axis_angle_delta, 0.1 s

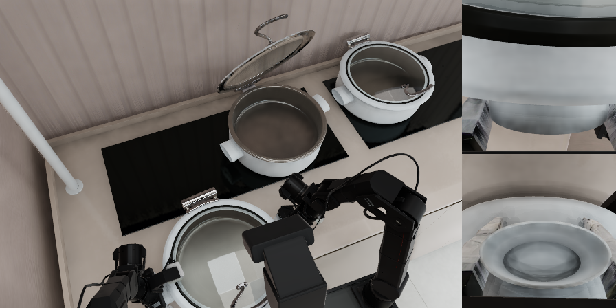R 211 -112 52, -6 49 -87, -99 -13 0, 78. L 168 246 49, 5 -34 -94, -99 -13 0, 78. Camera -111 148 1120, 51 -17 -84, -32 -95 0

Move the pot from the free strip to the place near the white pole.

right position: 0.0 -0.2 -0.1; rotation: -0.94 -0.26 -0.20 0.5; gripper: 3.7
left rotation: 0.98 -0.21 0.00 0.1; gripper: 3.8
